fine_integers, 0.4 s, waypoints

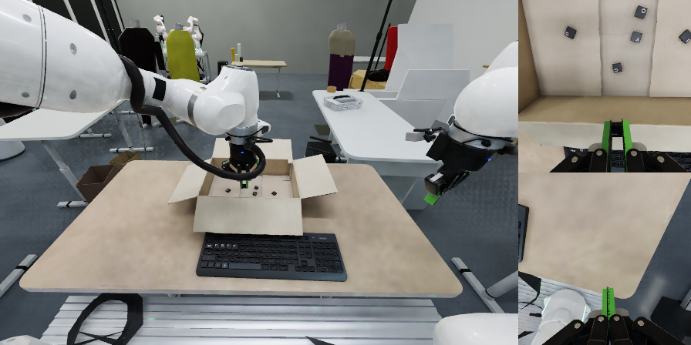R 314 -474 214, 0 0 -100, 34 -94 0, 0. L 443 21 145, 2 0 -100, 4 -100 0, 14. Camera -53 -23 574, 79 -1 -61, 0 -100 2
31383,-47410,21383,-30931,-5491,-43,0,44276,2081,14506,31402,594,349,1429

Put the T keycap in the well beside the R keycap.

31379,-47389,21370,-30919,-5497,-50,40,41005,2272,14355,31183,-4173,460,8
